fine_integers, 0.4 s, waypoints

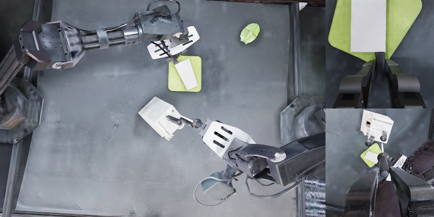R -58 -113 264, 35 44 -83, 31 78 55, 14. L 204 -28 21, 5 1 -100, -48 87 -2, 15. Camera -164 -12 973, 20 1 -98, 6 -100 1
-5825,-11316,26412,5848,27101,7664,1419,20354,-2750,2121,-7728,29923,-123,1505

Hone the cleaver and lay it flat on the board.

-5063,-10488,25947,5878,27099,7669,0,20233,-2700,1711,-7818,29940,-62,0
